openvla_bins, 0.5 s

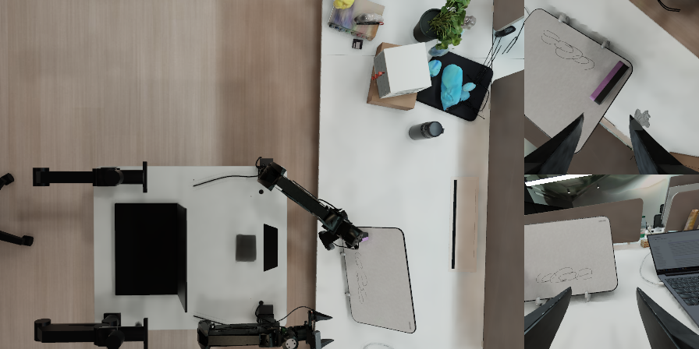R 264 598 1854, 99 -8 11, 7 99 13, 89. L 332 212 1799, 42 24 88, -43 -80 42, 63. Camera 1996, 1 3 -100

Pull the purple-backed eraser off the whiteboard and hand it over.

128 128 128 128 128 128 255 138 148 128 186 126 168 177
